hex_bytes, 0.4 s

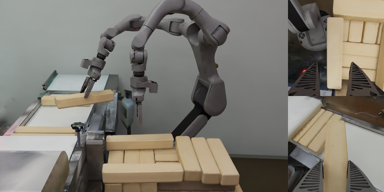R -368 661 1848, -42 88 -22, -46 0 89, 75. L -25 690 1535, 0 100 0, 10 0 -100, 97. Camera 876, 0 34 94, 100 0 0

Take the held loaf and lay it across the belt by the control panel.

7D59C48D67527E99546907F77FC8018008008002D8
